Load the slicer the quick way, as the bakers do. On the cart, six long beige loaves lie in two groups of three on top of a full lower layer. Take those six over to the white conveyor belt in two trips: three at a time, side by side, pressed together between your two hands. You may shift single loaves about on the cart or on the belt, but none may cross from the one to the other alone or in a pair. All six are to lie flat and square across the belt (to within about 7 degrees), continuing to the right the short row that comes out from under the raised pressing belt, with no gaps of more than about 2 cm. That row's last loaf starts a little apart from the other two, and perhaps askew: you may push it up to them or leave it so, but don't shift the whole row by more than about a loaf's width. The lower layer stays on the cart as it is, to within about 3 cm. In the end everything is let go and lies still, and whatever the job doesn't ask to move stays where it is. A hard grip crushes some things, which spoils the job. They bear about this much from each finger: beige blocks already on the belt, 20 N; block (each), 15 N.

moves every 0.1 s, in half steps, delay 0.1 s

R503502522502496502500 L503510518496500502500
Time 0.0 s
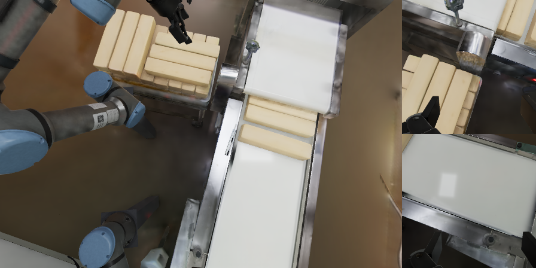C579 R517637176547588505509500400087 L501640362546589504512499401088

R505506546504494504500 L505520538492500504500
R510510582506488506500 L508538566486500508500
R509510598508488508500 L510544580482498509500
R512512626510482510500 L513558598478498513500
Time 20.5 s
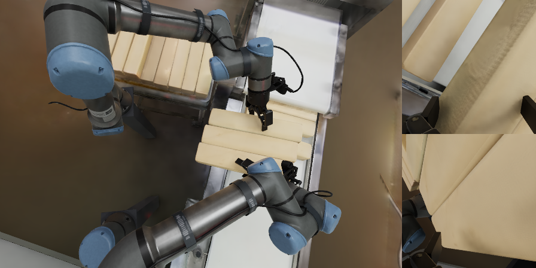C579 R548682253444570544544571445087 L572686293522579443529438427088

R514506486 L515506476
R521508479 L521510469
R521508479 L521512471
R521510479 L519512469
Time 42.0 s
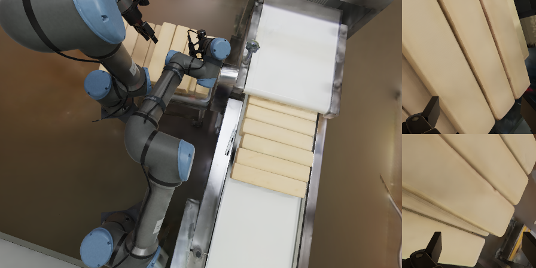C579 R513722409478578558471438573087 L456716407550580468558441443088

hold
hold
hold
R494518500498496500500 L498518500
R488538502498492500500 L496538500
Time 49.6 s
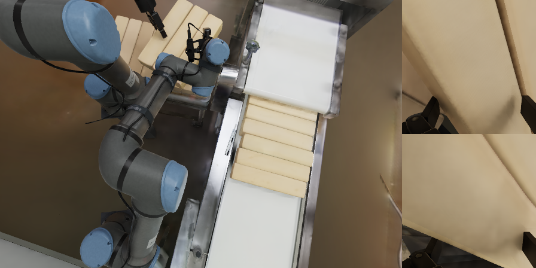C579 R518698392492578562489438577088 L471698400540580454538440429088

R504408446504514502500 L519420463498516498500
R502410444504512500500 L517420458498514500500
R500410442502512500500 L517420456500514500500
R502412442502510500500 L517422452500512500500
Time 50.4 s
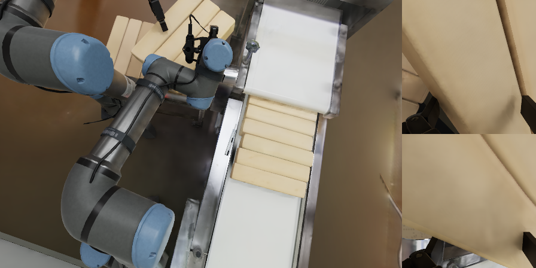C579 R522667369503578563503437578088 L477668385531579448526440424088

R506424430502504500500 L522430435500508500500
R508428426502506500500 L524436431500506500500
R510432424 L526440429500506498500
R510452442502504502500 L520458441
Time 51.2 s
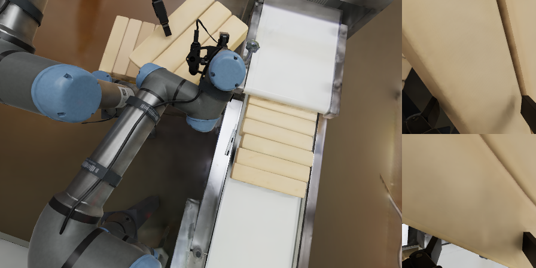C579 R527651348506578562507437577088 L483652367527579446521440423088

R503478472 L513482470
R503478472 L513482468498504498500
R501480472502500500500 L513484470
R499484482 L509488478
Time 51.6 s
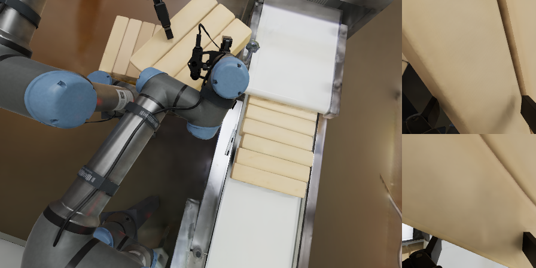C579 R529648343507578563508437577088 L485649362527579445520440423088

R501488482502502500500 L511492478500502500500
R503490478 L513494476
R505488470502504502500 L517494470500504500500
R505486470 L517492470
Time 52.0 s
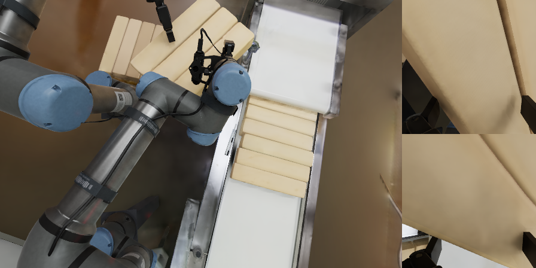C579 R530647338508578562509437577088 L486648359526579445519440422088

R505488470502504500500 L517494470500504498500
R505488470 L517492470
R505488470 L517494470498504498500
R507488470502502500500 L515494470
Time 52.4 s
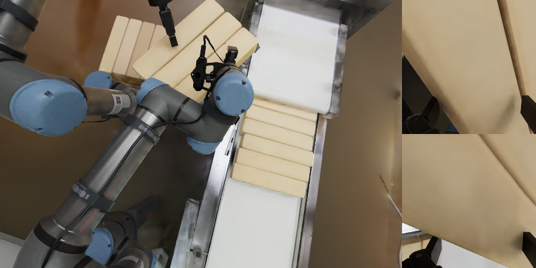C579 R532646333510578562511437577088 L489647354525580445517440422088

R503492480 L511496478498504500500
R503494482 L513498480
R505496480502502500500 L515500478500504500500
R507496472502504500500 L519502473500504500500
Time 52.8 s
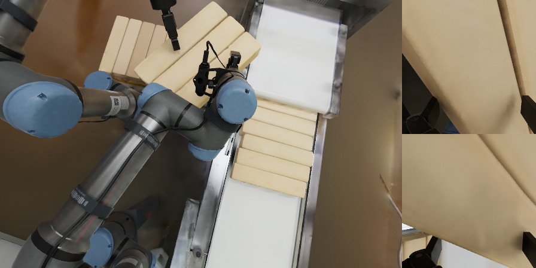C579 R534646329511578562512437577088 L491647350523579444516440422088

R507496470 L519502473500506498500
R509496470502504500500 L519502473
R507496470 L519502473498504498500
R509496472502504500500 L519502473498504500500
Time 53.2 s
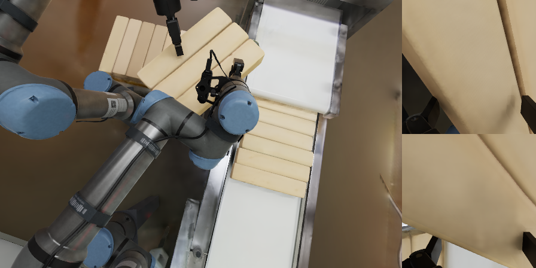C579 R536646324513578562514437576088 L493648347522580444513440421088

R509496472 L519502473
R505494482502504500500 L515502480498504500500
R503496480 L515504480
R505498478502504500500 L517506480500504498500
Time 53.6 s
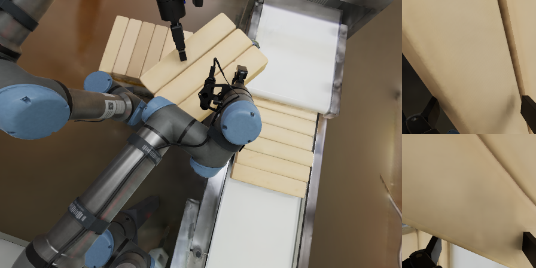C579 R538647318514578561517437576088 L496648342520579443511440421088

R507502472 L519506475500504498500
R509502472502504500500 L519506475500506498500
R509502472502504500500 L519506473498506500500
R509500472502506500500 L521506475
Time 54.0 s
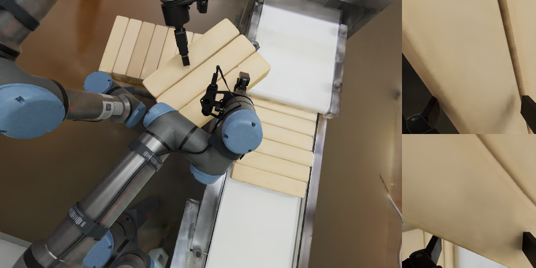C579 R540648313516578561519437575087 L499650339519579442509440420088

R509500472 L521506473498506500500
R509500474502504500500 L521506475
R505498482 L515504480
R505498482502502500500 L515504482500502498500
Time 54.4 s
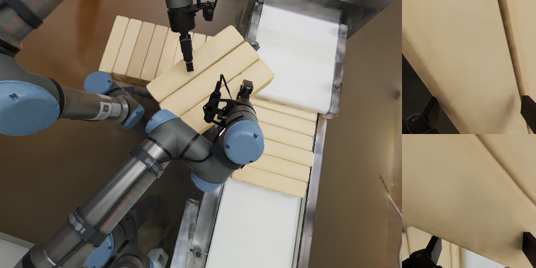C579 R543650308518578560521437575087 L502651335517579441506440420088

R507500480502502500500 L517506478498504500500
R509504472502504500500 L521508475498506500500
R509504474502504500500 L521508475498506500500
R509502474502504500500 L521506475
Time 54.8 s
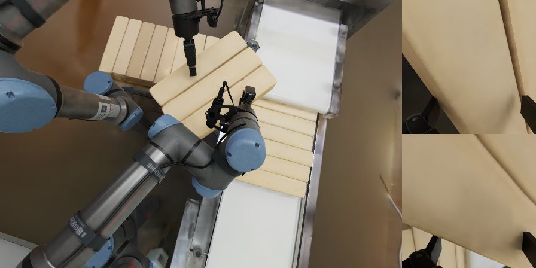C579 R545651304519578560523437574087 L505653331515579441505440420088

R511504474502504500500 L521508475500506498500
R509504472502504500500 L521508475
R509504472502504500500 L521510475498506500500
R505498482 L515504480
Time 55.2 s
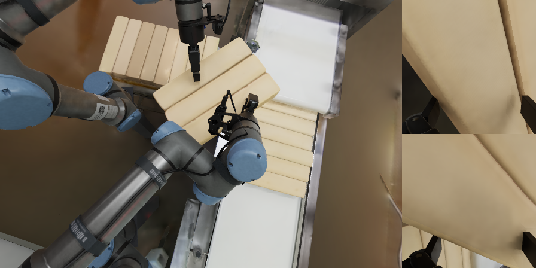C579 R547653299521578559526437574087 L509654327513579441502440420088

R505500482502504500500 L515506480498504500500
R505500482 L517504480500504498500
R509504474502504500500 L523508475500506498500
R511504474502504500500 L523508475
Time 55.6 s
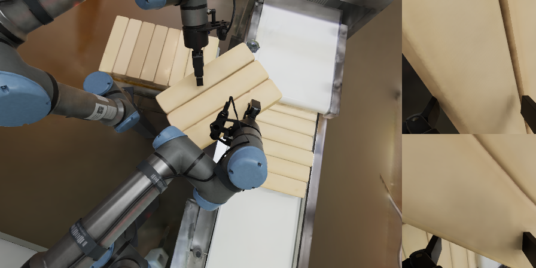C579 R549654295523578559527437573087 L511656325512579440500440420088

R509504474 L521510473498506500500
R509504474502504500500 L521508475
R509504474502504500500 L521508473498506500500
R509504474502506500500 L523506475500504498500
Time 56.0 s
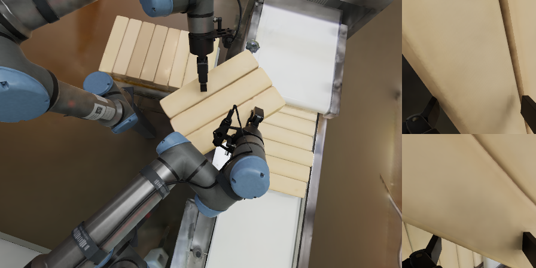C579 R552656290524578558530437572087 L514658320510579440497440420088

R507500482 L517504480
R507500482 L517504480498504498500
R507500482502502498500 L517506478
R511504474502504498500 L521508473498506500500
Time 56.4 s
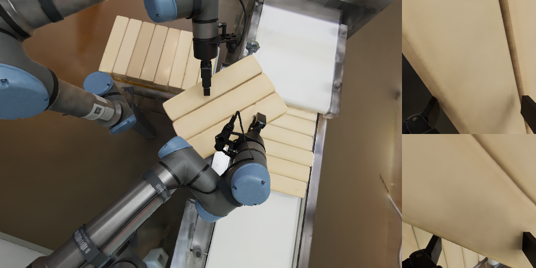C579 R554657285526578557532437571087 L517659317508579440495440420088

R509504474 L521506475
R511504474502504500500 L521506473498506500500
R509504474502504500500 L521506475498506498500
R511504474 L523508473500506498500
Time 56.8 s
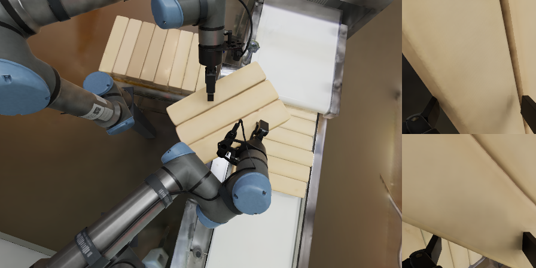C579 R556659281528578556533437570087 L520661314507579439494440420088

R511504474502504500500 L523506473500506498500
R507500482 L517504480
R504500484502504500500 L515504482
R507500480 L517504478498504500500
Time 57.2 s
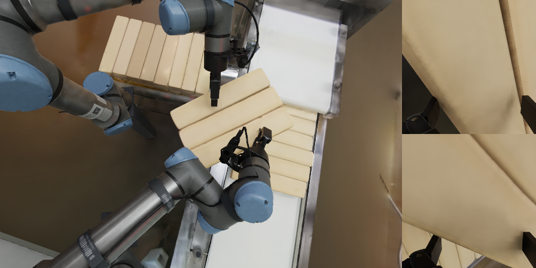C579 R559660276529578555536437569087 L524663310505579439490440421088

R511504474502504500500 L521506471
R511504474502504500500 L523506471498506500500
R509506474 L523506473500506498500
R509504474502504500500 L523506473498506498500
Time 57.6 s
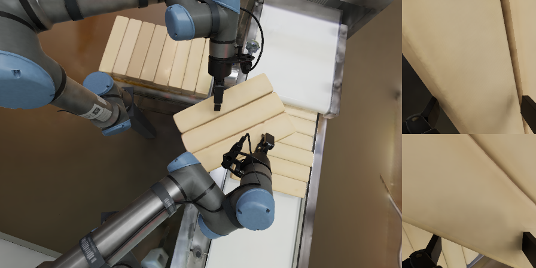C579 R561662271531578555538437568087 L527664306503579439489440421088

R509504474502504500500 L521504473498506498500
R511504474 L521506473
R507500482 L517502478
R506500484502502498500 L517504478500504500500
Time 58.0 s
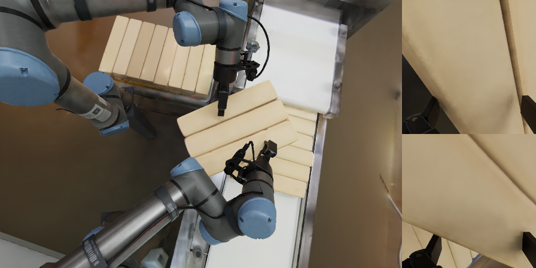C579 R563663266532578554540437567087 L531666301501579439486439422088

R507504482 L517502478
R511506474502506500500 L521506471500506500500
R509502474 L521504471498504498500
R511504474502504500500 L523506471498506498500
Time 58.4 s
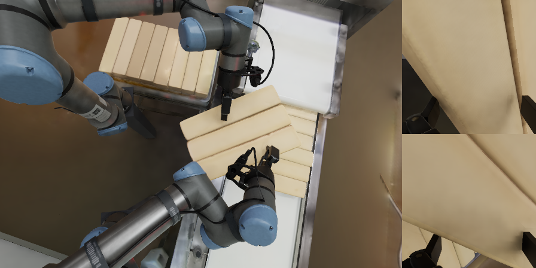C579 R565664262534578553541437566087 L533667298499579439484440422088

R511506474502504498500 L523504471
R511508474 L521506471498506500500
R511506474502504500500 L521504471
R506502484 L515502478
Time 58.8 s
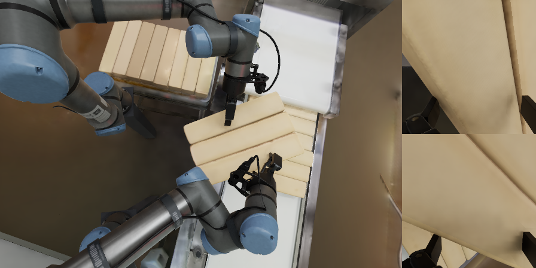C579 R568666256536577552543436564087 L537669294498579439482440422088

R504502484500502500500 L515502478500504498500
R507504482500502500500 L517504476
R509506474500504500500 L521506471500506498500
R509506474 L521506471498506500500
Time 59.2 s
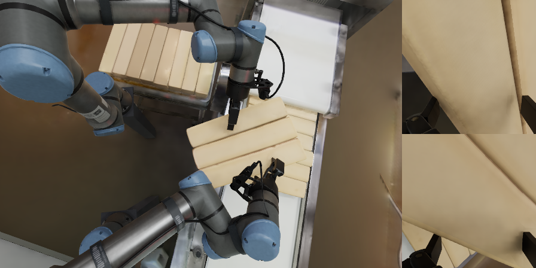C579 R569667253537578551544437564087 L539670291497579439480440423088

R509506474502504500500 L521504471498506500500
R511506474 L521504469
R511506474502504500500 L519504469498504500500
R511506474502504500500 L521504469498506498500
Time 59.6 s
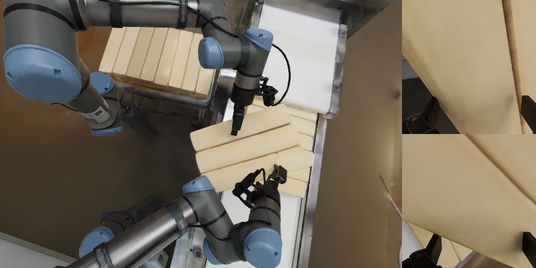C579 R572669247538578550547437562087 L543672286495579439478440423088

R504502484 L515502478
R504504484502504500500 L513504476
R507504482 L515504474500504500500
R509506474502504500500 L519506467
